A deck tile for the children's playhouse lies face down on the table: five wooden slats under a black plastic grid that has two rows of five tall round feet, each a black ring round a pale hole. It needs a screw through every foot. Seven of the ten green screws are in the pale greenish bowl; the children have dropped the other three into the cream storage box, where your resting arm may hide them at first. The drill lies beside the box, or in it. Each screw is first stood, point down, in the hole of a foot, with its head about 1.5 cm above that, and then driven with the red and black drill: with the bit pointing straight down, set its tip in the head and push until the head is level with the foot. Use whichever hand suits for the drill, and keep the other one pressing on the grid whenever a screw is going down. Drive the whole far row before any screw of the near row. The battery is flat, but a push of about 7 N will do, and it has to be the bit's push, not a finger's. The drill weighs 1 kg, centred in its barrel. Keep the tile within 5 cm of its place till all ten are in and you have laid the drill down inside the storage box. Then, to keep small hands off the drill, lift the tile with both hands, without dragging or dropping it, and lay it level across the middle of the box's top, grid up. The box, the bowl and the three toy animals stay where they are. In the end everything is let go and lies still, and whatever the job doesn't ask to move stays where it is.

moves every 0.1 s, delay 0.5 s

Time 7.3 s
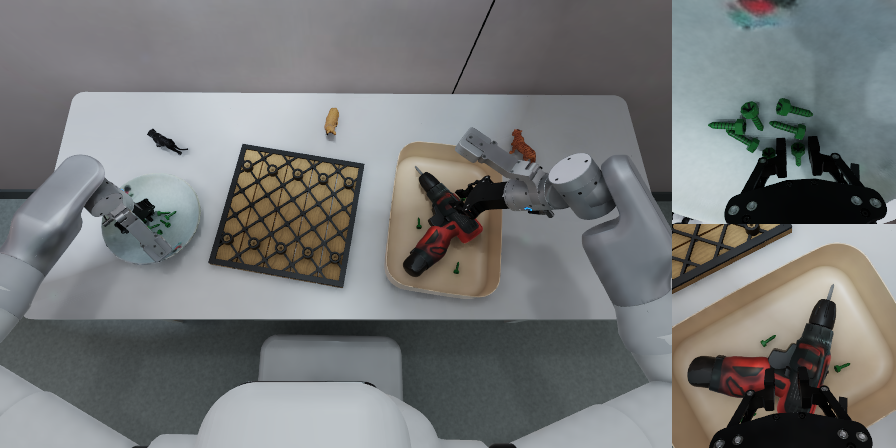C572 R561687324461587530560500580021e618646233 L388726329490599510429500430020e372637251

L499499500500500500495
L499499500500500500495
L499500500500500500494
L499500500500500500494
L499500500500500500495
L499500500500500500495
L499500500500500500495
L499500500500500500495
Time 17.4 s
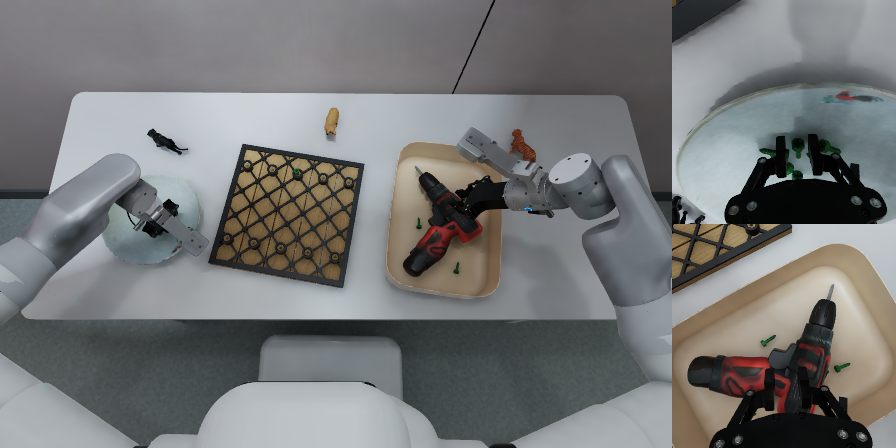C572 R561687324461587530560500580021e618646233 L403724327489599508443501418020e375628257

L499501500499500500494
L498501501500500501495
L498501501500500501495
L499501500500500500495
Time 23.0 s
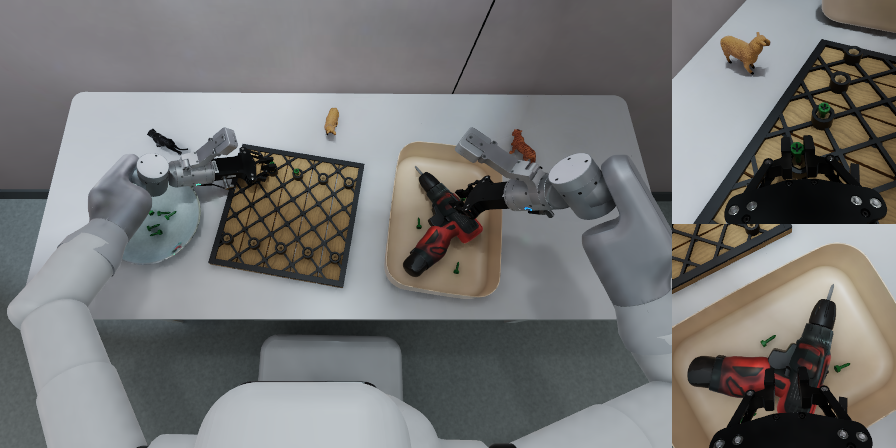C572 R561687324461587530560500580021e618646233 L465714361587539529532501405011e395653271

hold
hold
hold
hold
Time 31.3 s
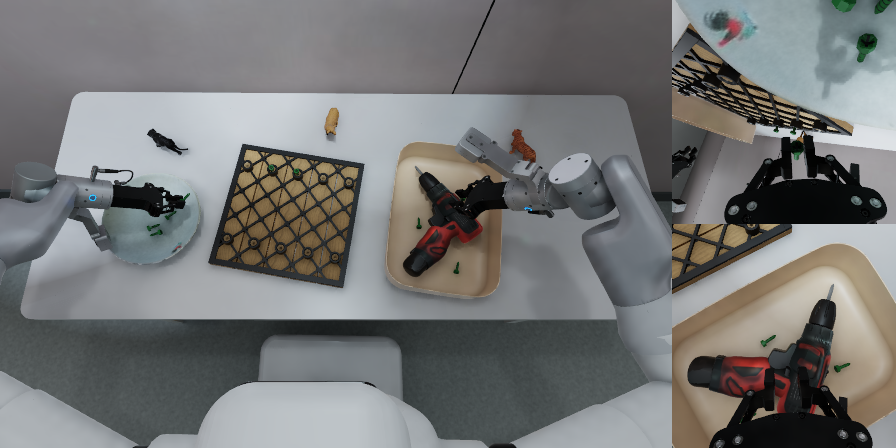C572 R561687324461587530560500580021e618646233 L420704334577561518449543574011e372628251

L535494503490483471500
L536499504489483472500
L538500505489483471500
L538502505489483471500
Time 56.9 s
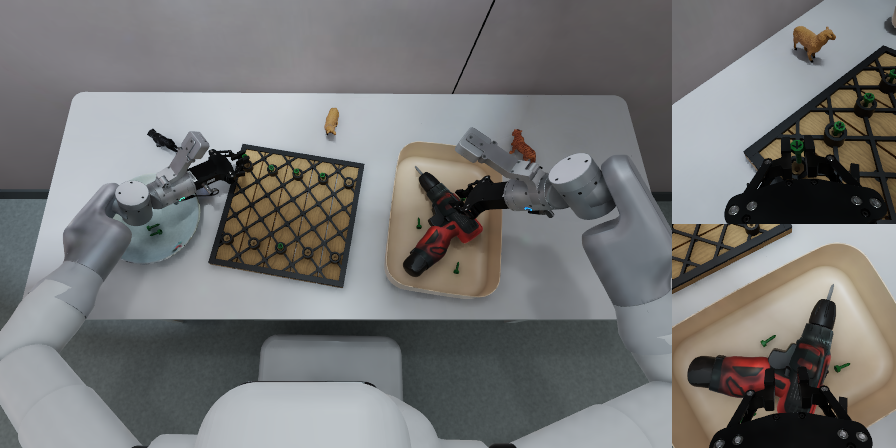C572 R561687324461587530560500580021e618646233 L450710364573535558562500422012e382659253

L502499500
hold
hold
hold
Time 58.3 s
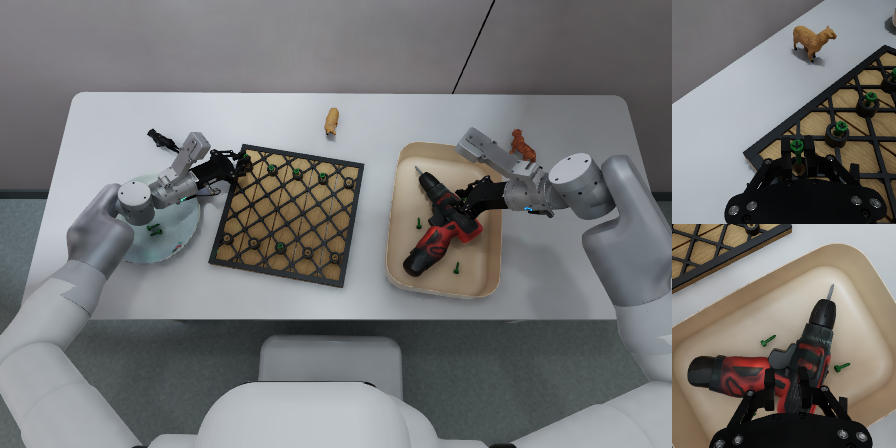C572 R561687324461587530560500580021e618646233 L450712364574534558562500421012e383661254

L497504499
L497503499
L497503499500500500514
L497503499500500500508
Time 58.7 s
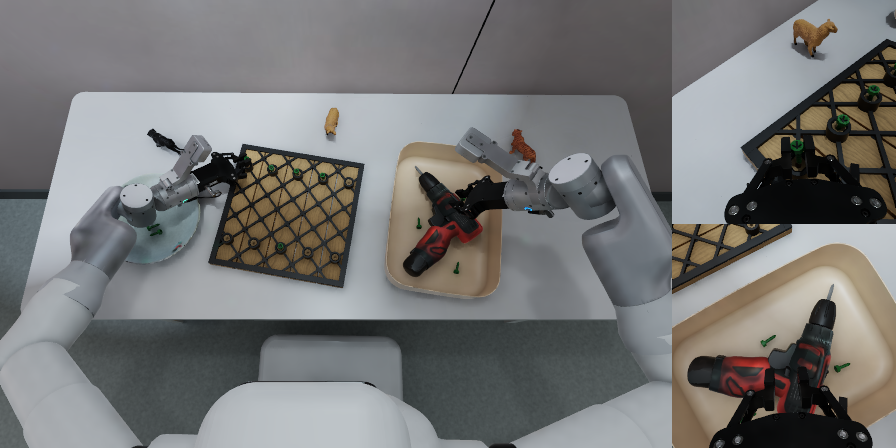C572 R561687324461587530560500580021e618646233 L450714364574534558562500421012e383662254

L497503500
hold
hold
hold
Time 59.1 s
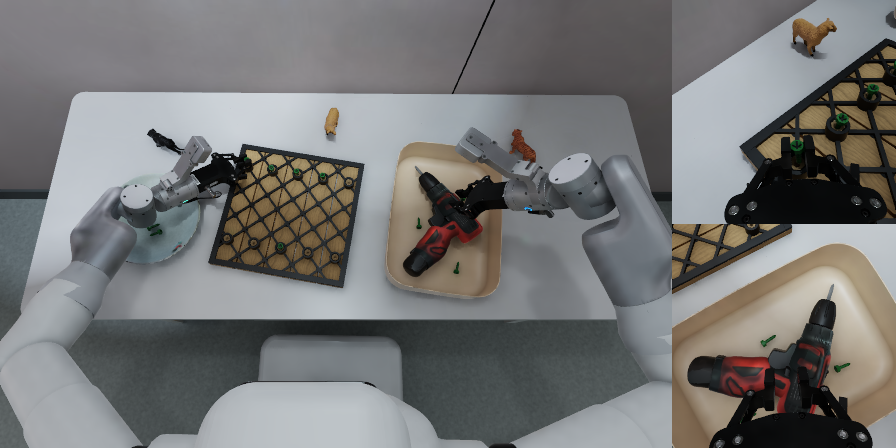C572 R561687324461587530560500580021e618646233 L450715364574534558562500421018e383662254

hold
hold
hold
hold
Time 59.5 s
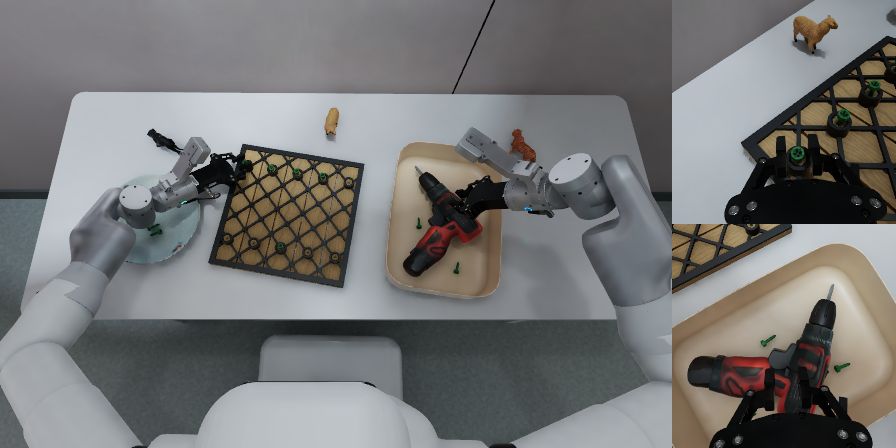C572 R561687324461587530560500580021e618646233 L449715364574534558562500421020e383661254

L498493498
L495486495
L483484487496504510500
L473485480491508519500
L462486474489510525500
L458492469487511527500
L456495466487509527500
L457496466487508527500
L458498465487508526500
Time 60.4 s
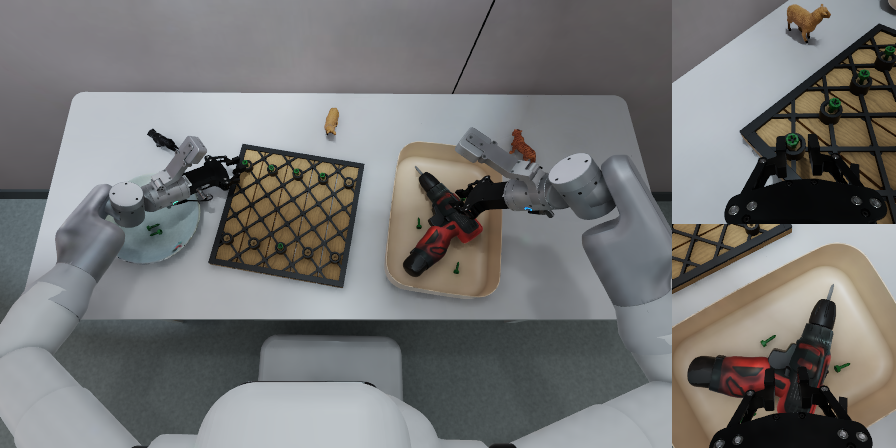C572 R561687324461587530560500580021e618646233 L443713358571549550557502418020e378655252

L458500465488507526500
L458502464487506527500
L460503463486506528500
L469508470489506525500
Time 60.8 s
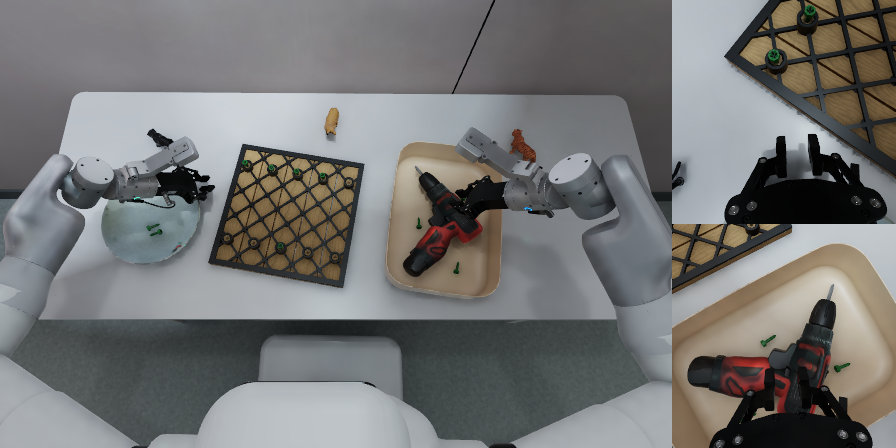C572 R561687324461587530560500580021e618646233 L424713344550582527543504410020e373643250

L479513477490507522500
L492509487494504512500
L502502498499502503500
L501499501e500495501
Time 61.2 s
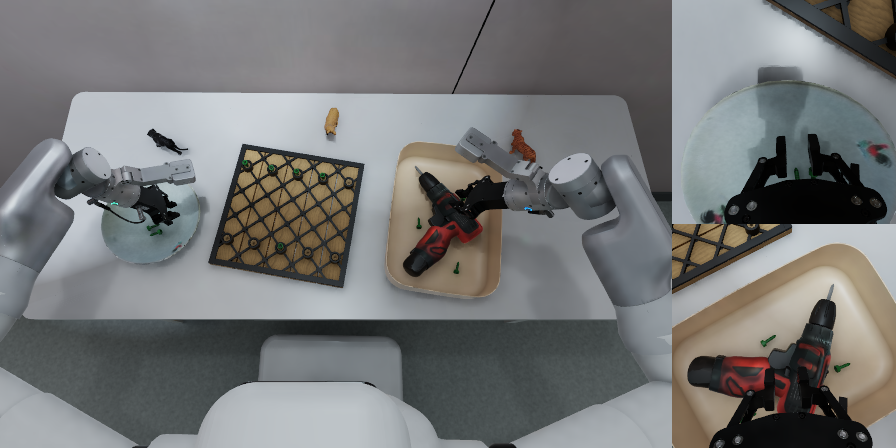C572 R561687324461587530560500580021e618646233 L404716328513599506534501406020e372637250

hold
L501498501
L502499501
hold
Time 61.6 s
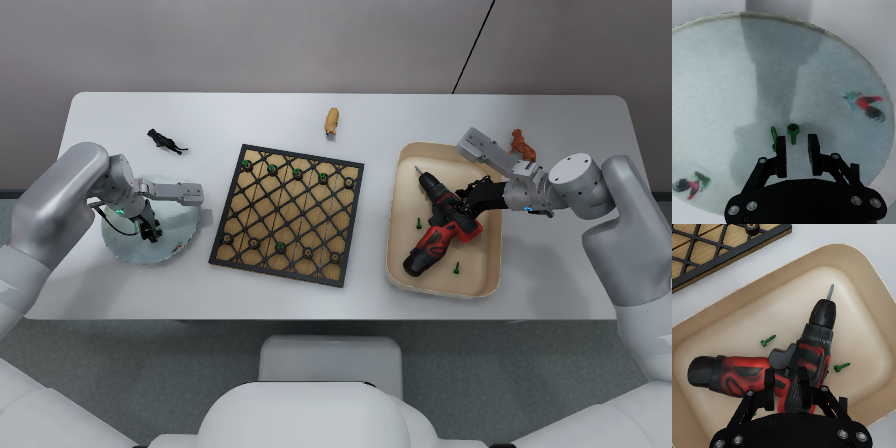C572 R561687324461587530560500580021e618646233 L398719322494600497529499404020e373635253

hold
hold
hold
hold
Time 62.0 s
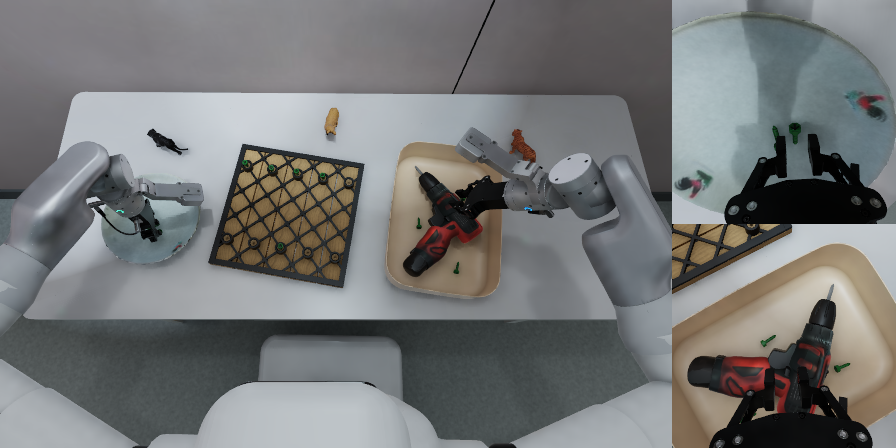C572 R561687324461587530560500580021e618646233 L398719323493600498528500404020e373634253

L500505500
L500510500
L500512499
L498510499500501500500
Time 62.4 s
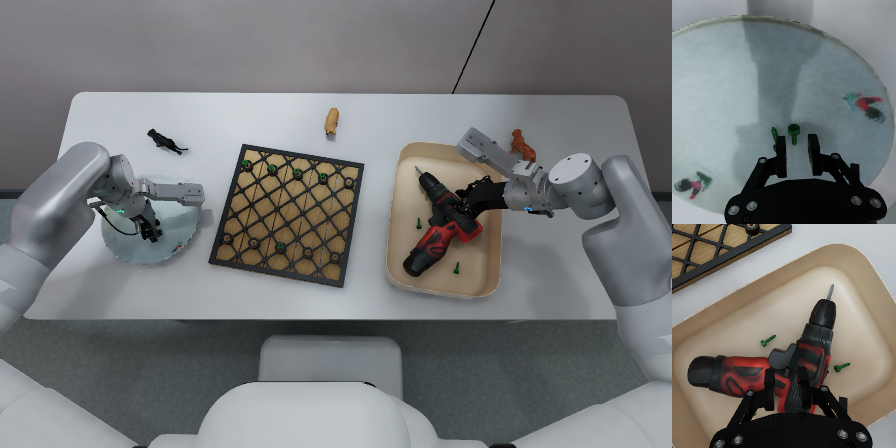C572 R561687324461587530560500580021e618646233 L399719323493600498528500404020e373634253

L498506499e501492503
L498505499e501490504
L496504502
L498506502
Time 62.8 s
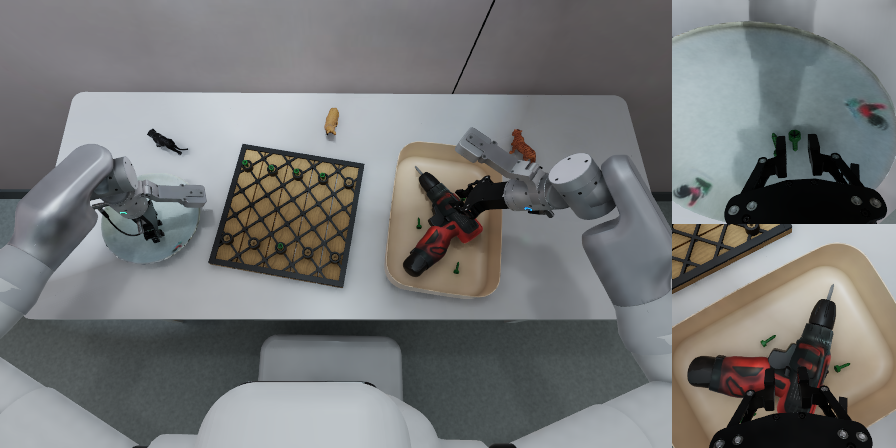C572 R561687324461587530560500580021e618646233 L399722323493600498527500404020e374634254

L498507501
L498504500499499500495
L498502500499499500495
L498502499499499500494
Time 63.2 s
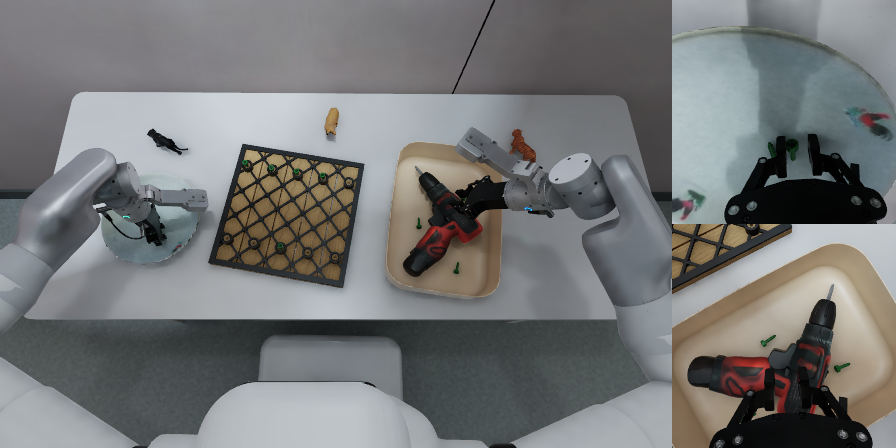C572 R561687324461587530560500580021e618646233 L399724322494600499526500403020e374633254

L498501499500500500494
L498501500500500500495
L498501500500499500495
L498500500500499501495
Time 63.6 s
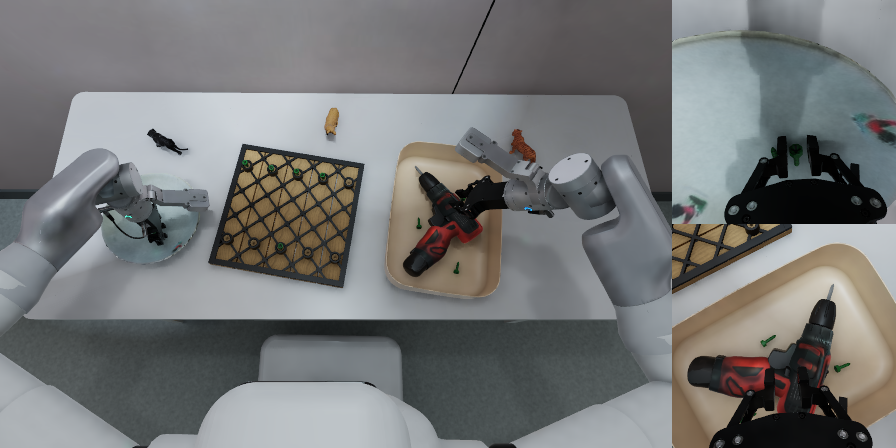C572 R561687324461587530560500580021e618646233 L399726323494600498526500404016e374634255

L498500500500500501495
L500500500500500500507
hold
hold
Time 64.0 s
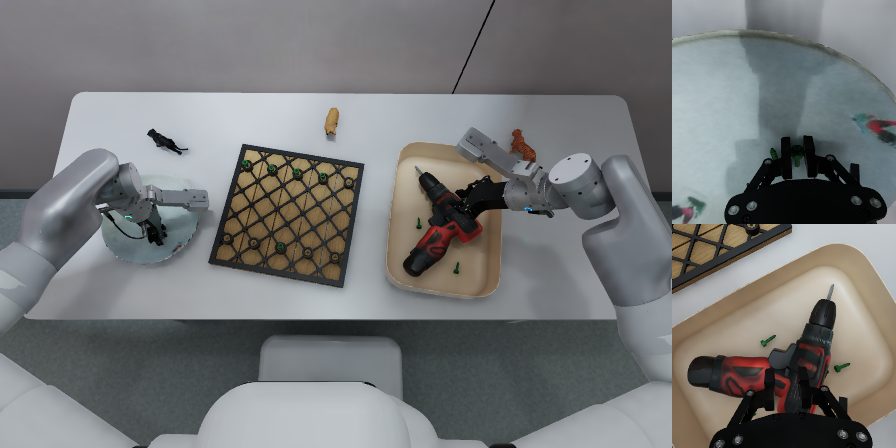C572 R561687324461587530560500580021e618646233 L399726323494600498527500404011e374634255

hold
L500492500
L500484500
L514477501504503489500
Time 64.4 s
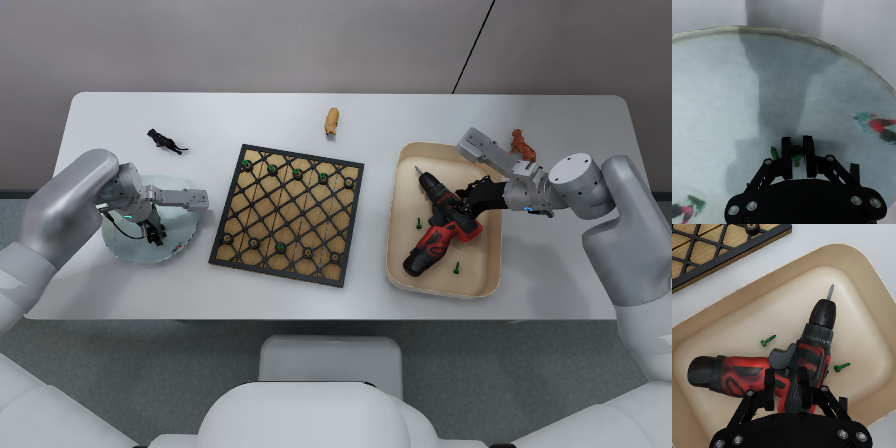C572 R561687324461587530560500580021e618646233 L399726323493600498527500404011e374633255

L528474501507505478500
L537472499507506472500
L544473497506507470500
L548477495506507470500
L549480493505507471500
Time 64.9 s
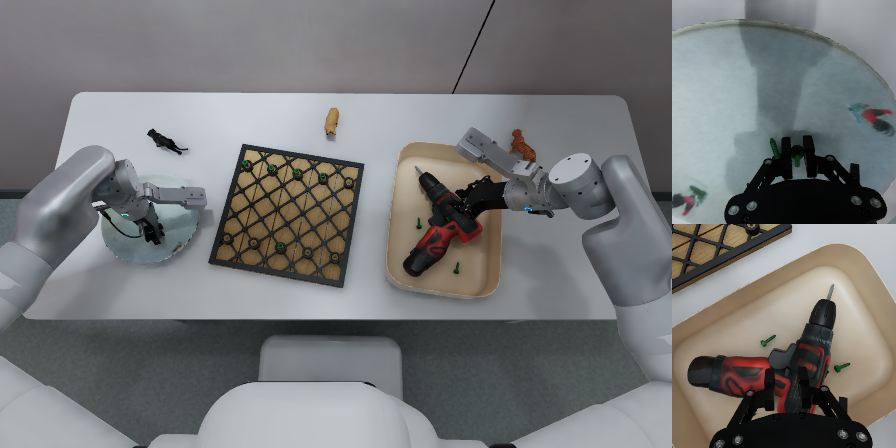C572 R561687324461587530560500580021e618646233 L403720322505600500524499403011e372633251

L551487491503508471500
L552492491503508471500
L552500490502506471500
L553503488502506470500
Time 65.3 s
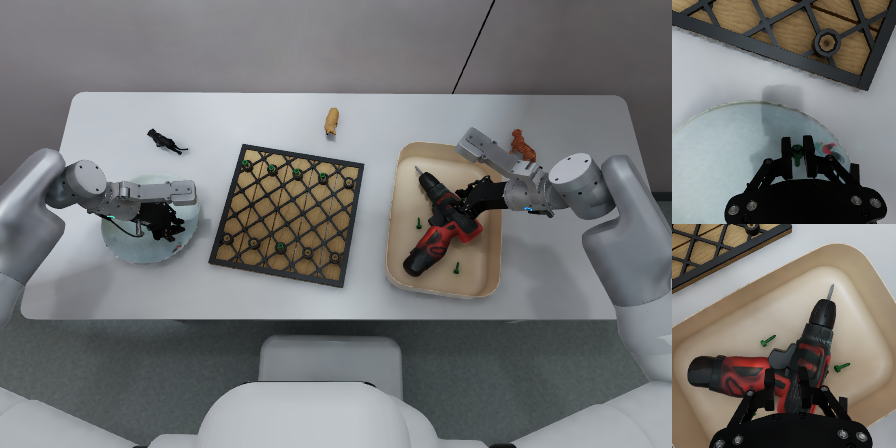C572 R561687324461587530560500580021e618646233 L423709320548587504513498401011e369633245

L543512488502505473500
L534520489501503477500
L517517493499501488500
L505510496
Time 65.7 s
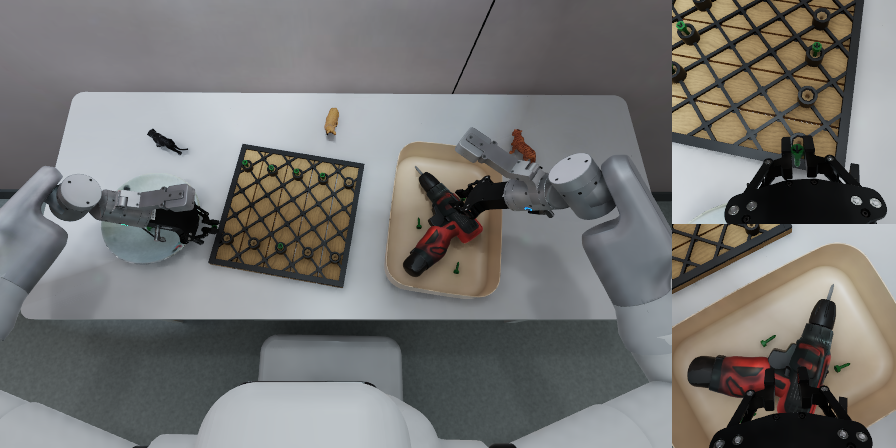C572 R561687324461587530560500580021e618646233 L443704317579562501502499400011e370637245

hold
hold
hold
L500503501
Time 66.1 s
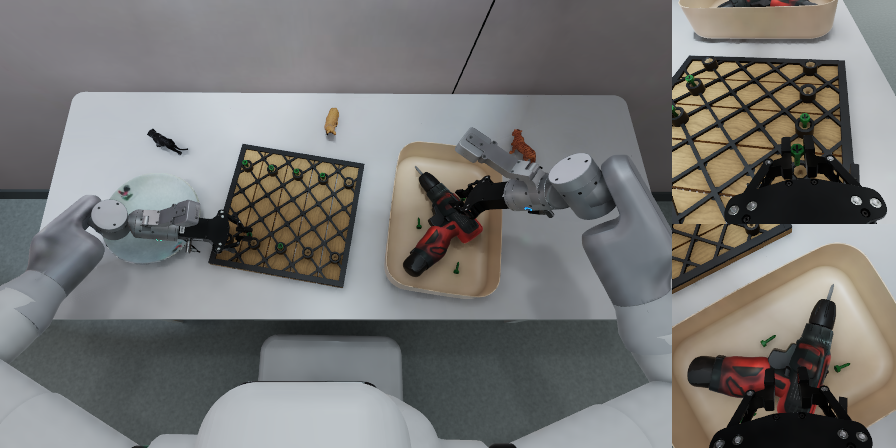C572 R561687324461587530560500580021e618646233 L457709313594534497497500400011e373645249

L499507501
L499509500
L499507500
L499507499
L499508499
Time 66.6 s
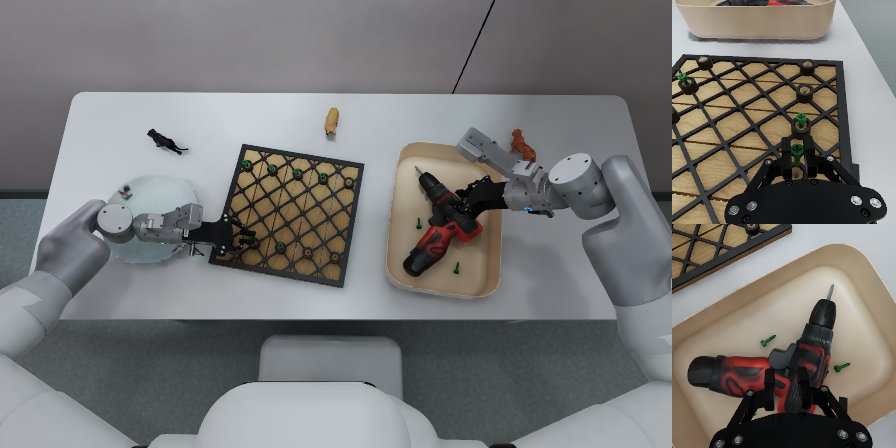C572 R561687324461587530560500580021e618646233 L457710313594534497497500400011e374647250

L499509499
L500506499
L500504499
L500502499
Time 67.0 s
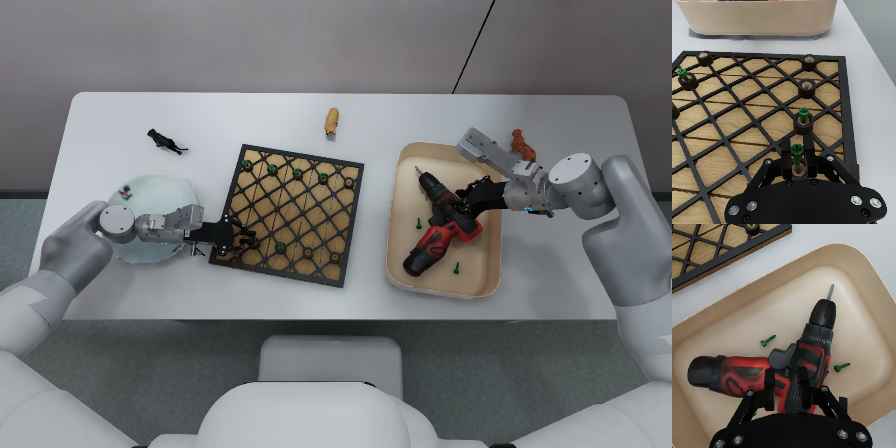C572 R561687324461587530560500580021e618646233 L456712313594533498497500400011e375648251

L499502499
L499502499
L500502499500500501514
L500501499500500501509
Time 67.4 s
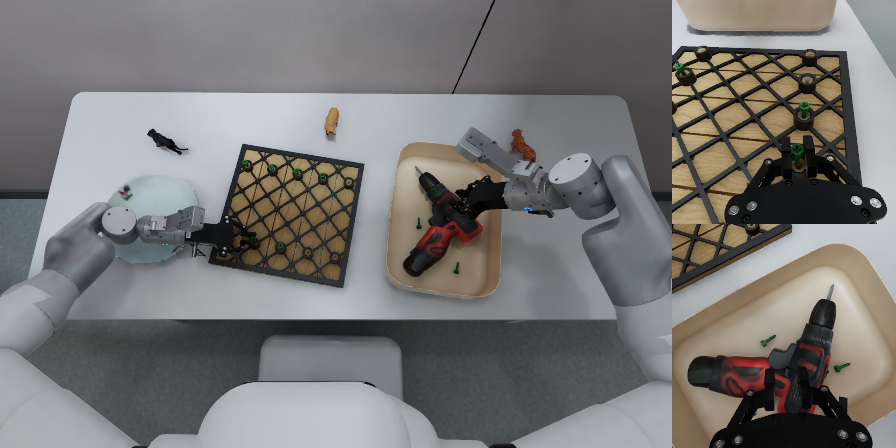C572 R561687324461587530560500580021e618646233 L456714313594533497497500400011e375649251

L501499499500500500505
hold
hold
hold
hold
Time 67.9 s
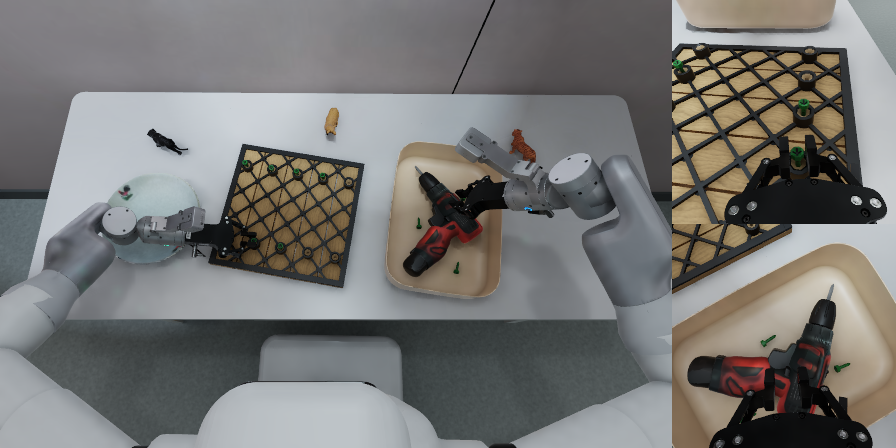C572 R561687324461587530560500580021e618646233 L456714313594534497497500400021e375649251

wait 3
L496493500
L492485500
L488485501510504505500
L486488502521508510500
L484491504527511512500
L483494504529513513500
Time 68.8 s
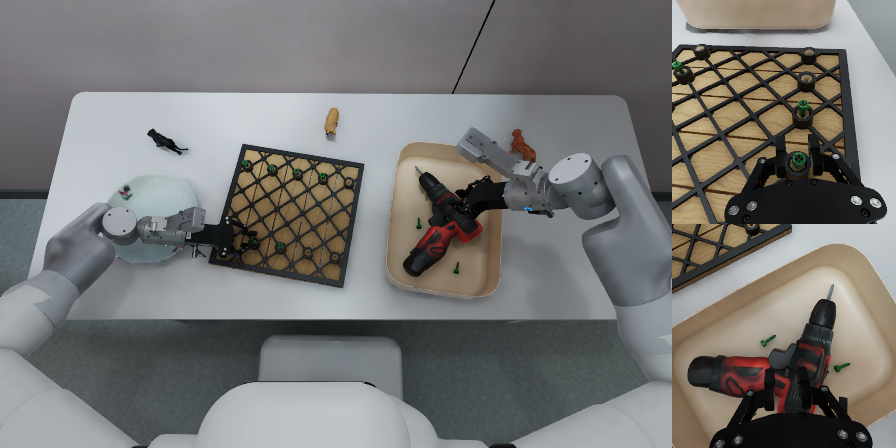C572 R561687324461587530560500580021e618646233 L456713313594534497497500400020e375647251

L481496504529514514500
L480496504529514514500
L478496505528515513500
L477496505527517513500
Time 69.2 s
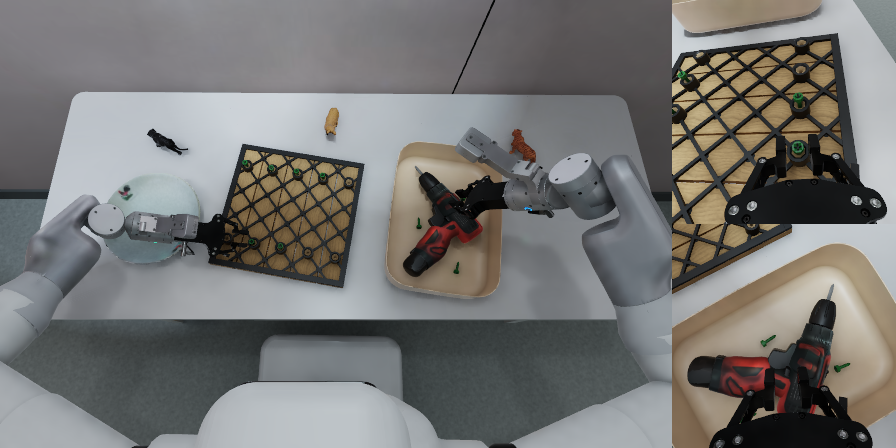C572 R561687324461587530560500580021e618646233 L450710313589546497485524404020e372643247

L475496506526518513500
L475496507526519513500
L473497507524520514500
L473498506522521515500
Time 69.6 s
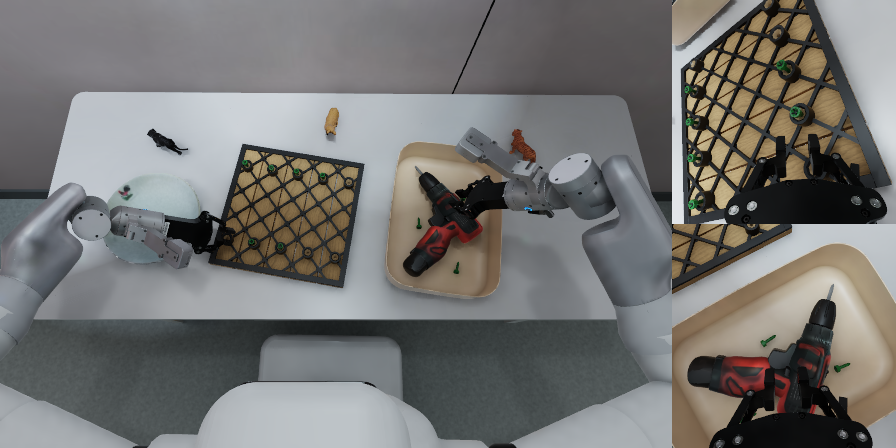C572 R561687324461587530560500580021e618646233 L440710314576565503454558432020e369639243

L472501507521522515500
L471503507519523515500
L470506506516525516500
L468507506515527517500
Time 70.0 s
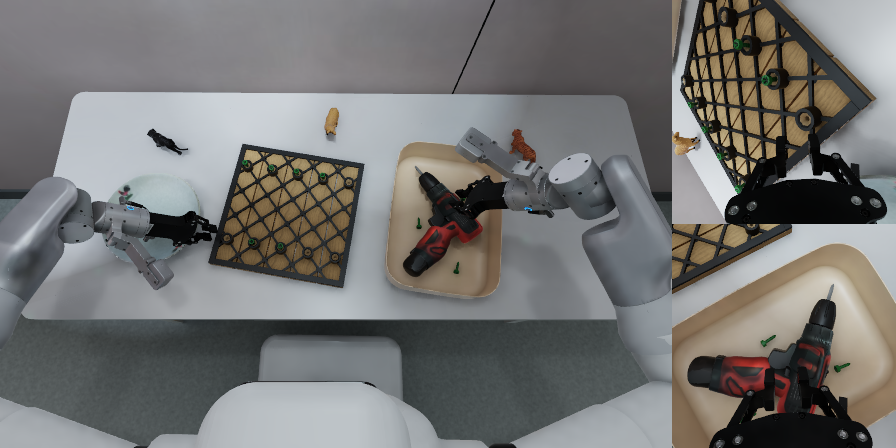C572 R561687324461587530560500580021e618646233 L431710317566575508430564469020e368637240

L466507507514530518500
L461507508514533520500
L458507508513537521500
L455507507511540522500
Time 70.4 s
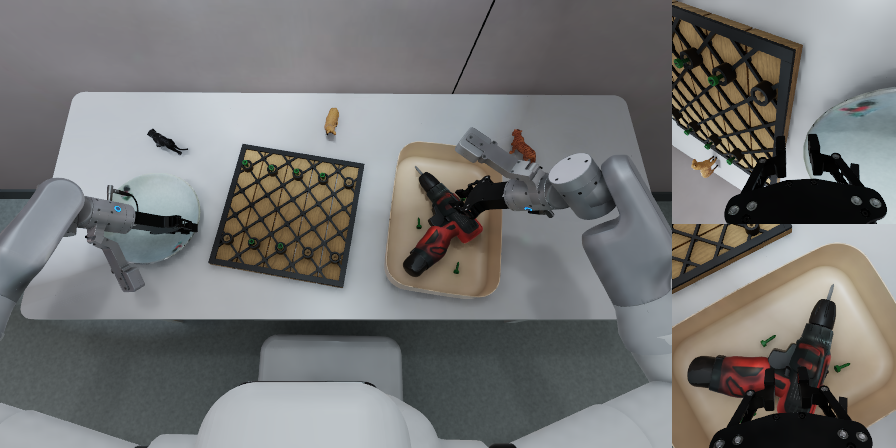C572 R561687324461587530560500580021e618646233 L418712320550586511414548516020e367637239

L456505506508541522500e503487514
L459504505506540520500
L471504506504530514500
L477505507503523512500
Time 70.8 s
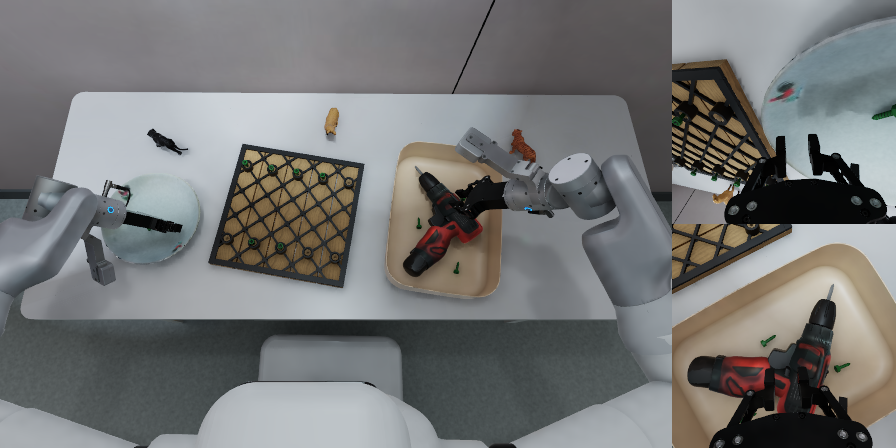C572 R561687324461587530560500580021e618646233 L408714322538592511417528549020e368635241

L486502507502512507500
L494497505501503503500
L498498503
L499499502
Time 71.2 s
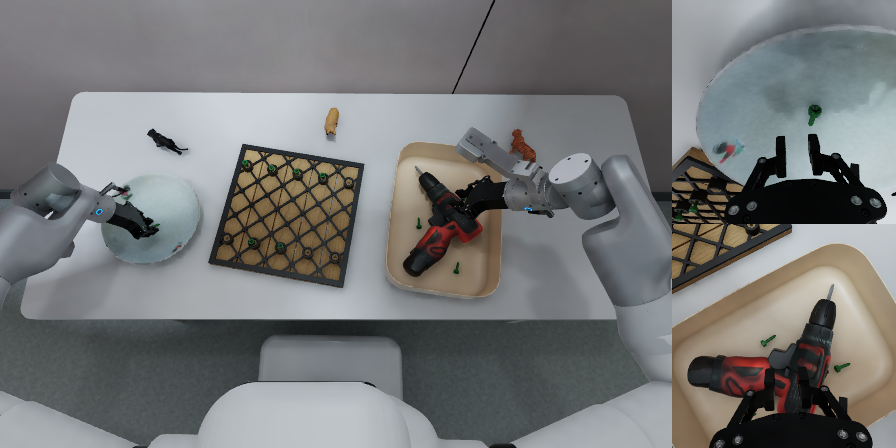C572 R561687324461587530560500580021e618646233 L393719323517598505455503589020e370628246

hold
hold
hold
hold
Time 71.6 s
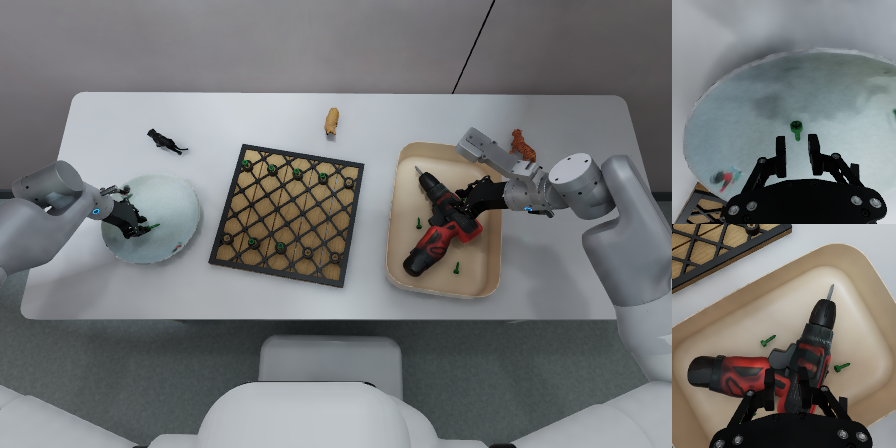C572 R561687324461587530560500580021e618646233 L391719325513599505462500592020e371624249

L499506501500497500500
L500510501500496500500
L501511499500496500500
L501509500500497500500e503494506
L501505500e504491506
L499503501
L499505502
L500508500
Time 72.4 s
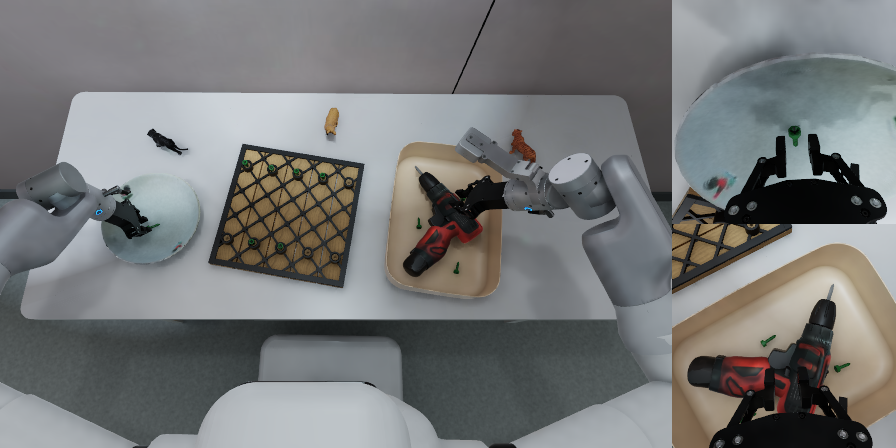C572 R561687324461587530560500580021e618646233 L391722325512599506457499590020e371624250

L499507499
L500504499500500499495
L500502499500500499495
L499501500500499500494
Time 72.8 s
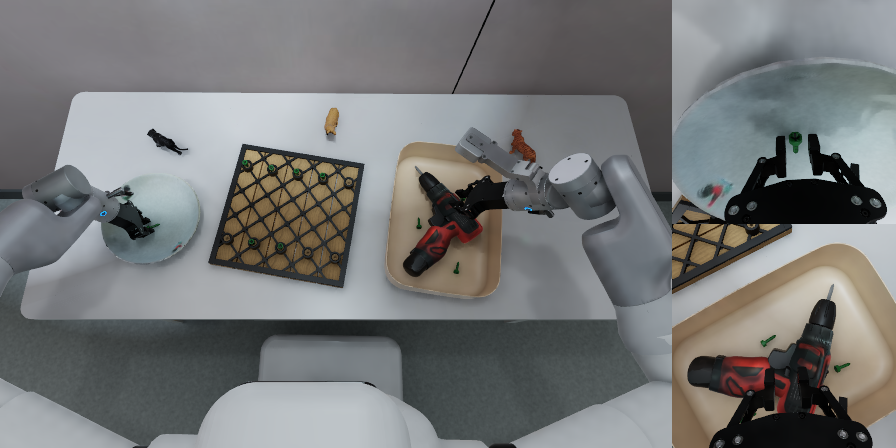C572 R561687324461587530560500580021e618646233 L391724325512599507456499590020e372623252

L499500500500499500494
L499500500500500500495
L500500500500500500495
L500500499500500500495
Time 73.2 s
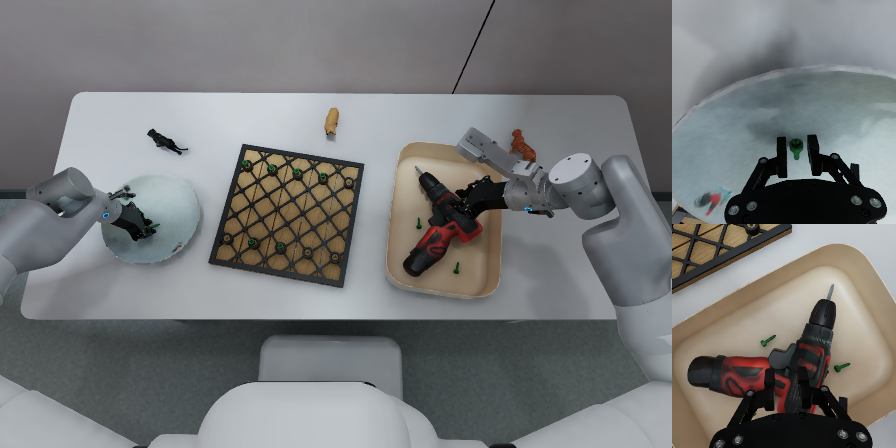C572 R561687324461587530560500580021e618646233 L391726325513599506457500590016e373623252

L500500499500500500495
L500500500500500500495
L501500500500500500507
hold
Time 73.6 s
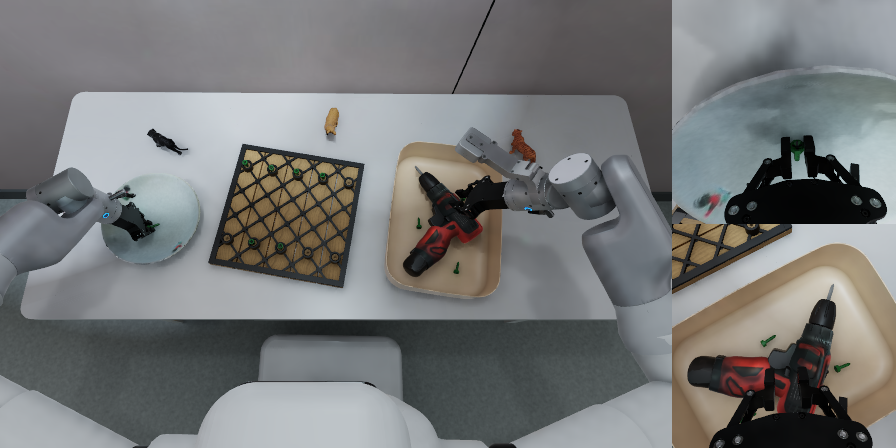C572 R561687324461587530560500580021e618646233 L391726325512599507456500590011e373623252

hold
hold
L501491500
L501483500
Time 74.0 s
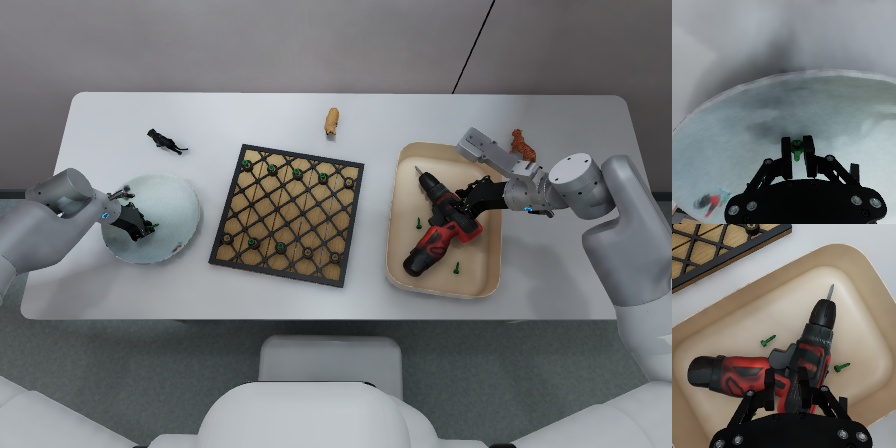C572 R561687324461587530560500580021e618646233 L391726325512599507456500590011e372623252

L508481499497491490500
L515484496495481480500
L515486495493476477500
L517489492492476475500
L519489494491477475500
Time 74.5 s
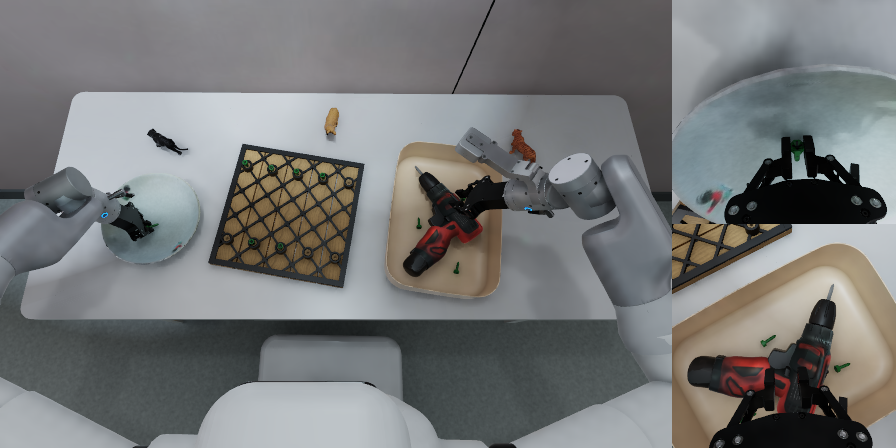C572 R561687324461587530560500580021e618646233 L391723325512599506456500590011e372623251

L519490493490477474500
L521489493490477474500
L520490492489478474500
L520490493489479474500
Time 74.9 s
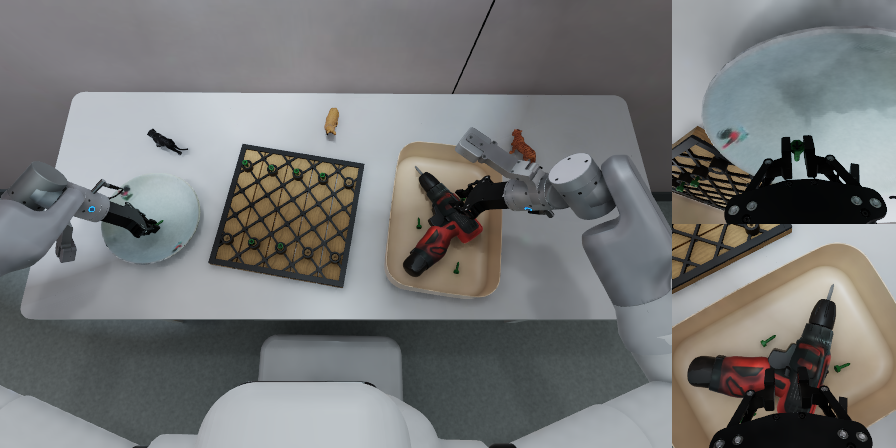C572 R561687324461587530560500580021e618646233 L401716323543590504436527572011e370624248

L519490493488480474500
L519491492487480473500
L522491492486481473500
L521492491485482473500
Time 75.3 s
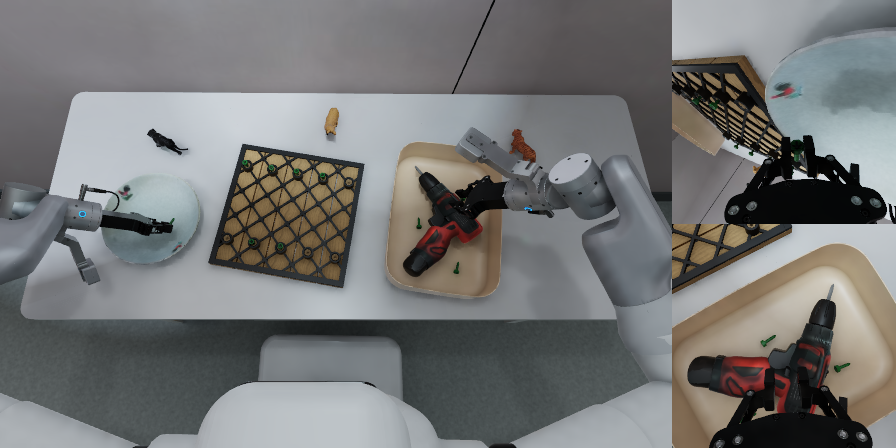C572 R561687324461587530560500580021e618646233 L412710320573568510435563543011e369628244

L521492492485482473500
L520495492484483474500
L520495492484483474500
L519497493483483474500
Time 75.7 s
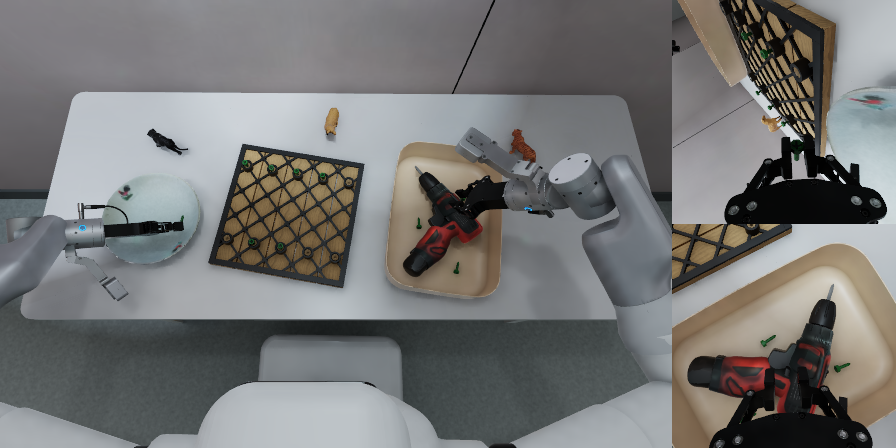C572 R561687324461587530560500580021e618646233 L422703319590534527463593508011e367632239

L518498494482483474500
L516502496481482475500
L514505497480482476500
L512508497479482477500
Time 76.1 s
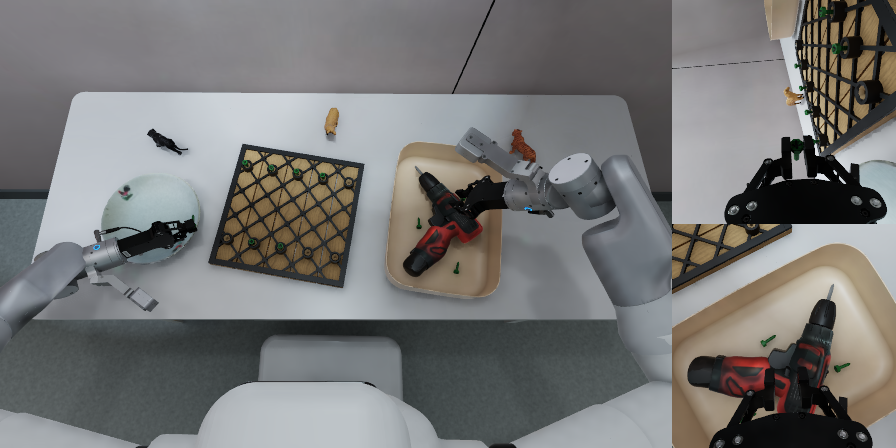C572 R561687324461587530560500580021e618646233 L429698318589509544497599484011e366634237

L511510497479482478500
L510511497478482479500e500506495
L510511498477482479500e500505495
L507510498477481479500
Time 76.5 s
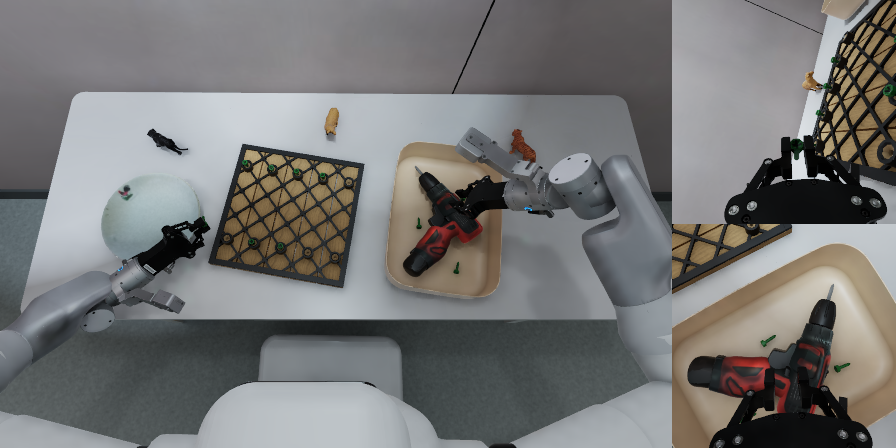C572 R561687324461587530560500580021e618646233 L434697318574494567540584464011e366635235

L507511498477482480500
L508509499477482480500
L508508499477482480500
L507509499481485483500
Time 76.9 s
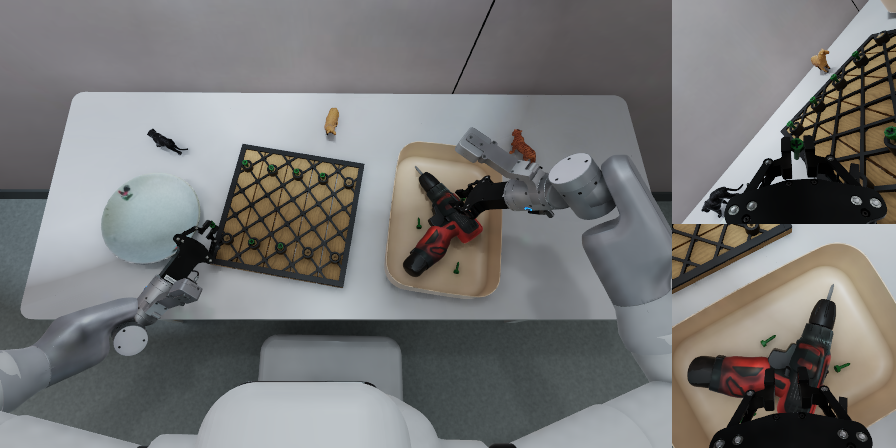C572 R561687324461587530560500580021e618646233 L437702319547502588577549458011e366637235

L507511499483487485500
L505507499491493492500
L505498500
hold
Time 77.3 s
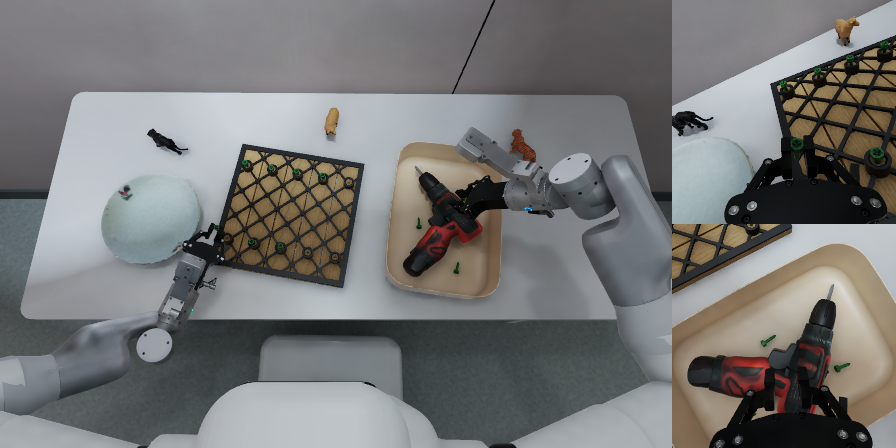C572 R561687324461587530560500580021e618646233 L437707319526523594594516470011e366638235

hold
hold
L500505499
L500509499
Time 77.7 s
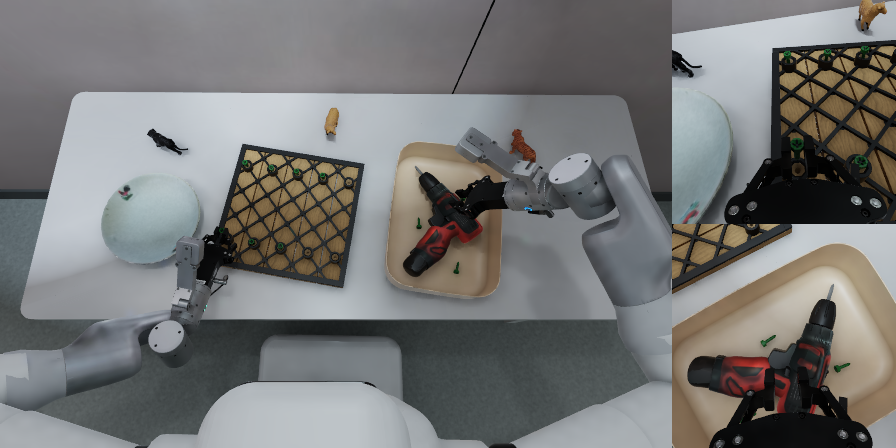C572 R561687324461587530560500580021e618646233 L439710318519534592598500480011e367639237

L499512499
L498511499
L498510500
L497510500
L497510500
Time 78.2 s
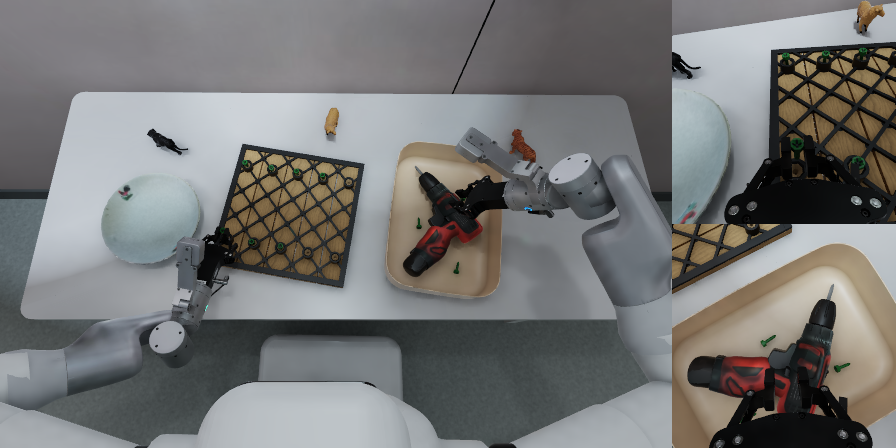C572 R561687324461587530560500580021e618646233 L440711318520533592598500479011e368640238

L498507499
L498504499
L498503500
L498503500
